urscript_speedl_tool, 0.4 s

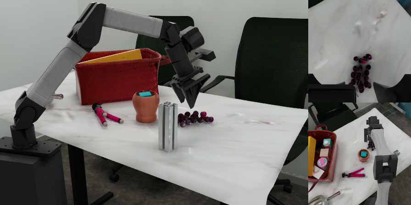R 101 360 1059, 42 90 8, 32 -7 -95, 74. Camera 432, 0 32 95, 100 1 0

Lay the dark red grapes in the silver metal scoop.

speedl(in_tool([-0.038, 0.002, 0.068, 0.00, 0.00, 0.00]), a=5)
rq_move(1)
